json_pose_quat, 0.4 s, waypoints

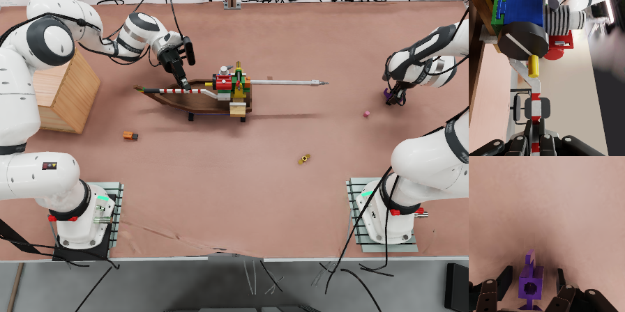R 432 -661 12, 0 0 -100, 87 -50 0, 57. L 378 165 178, -88 -47 2, 2 -1 100, 12. Camera -225 8 1027, 37 -1 -93, -2 -100 0
{"right": {"position": [0.432, -0.661, 0.012], "rotation": [0.002, -0.865, -0.501, -0.001], "gripper": 0.057}, "left": {"position": [0.378, 0.165, 0.178], "rotation": [0.607, 0.603, -0.358, -0.373], "gripper": 0.012}}

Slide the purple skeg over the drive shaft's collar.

{"right": {"position": [0.430, -0.662, 0.015], "rotation": [0.000, -0.865, -0.502, -0.001], "gripper": 0.058}, "left": {"rotation": [0.607, 0.604, -0.357, -0.373], "gripper": 0.000}}
